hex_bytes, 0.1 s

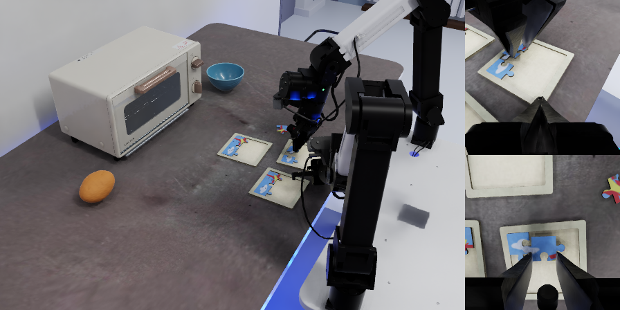R 173 730 999, -19 98 -2, 49 11 87, 28. L 216 743 916, -11 57 81, 99 0 14, 0. Camera 758, 0 61 80, 100 0 0

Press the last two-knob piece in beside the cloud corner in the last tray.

7F68058048047E57D8CB7800800800800800800FF0
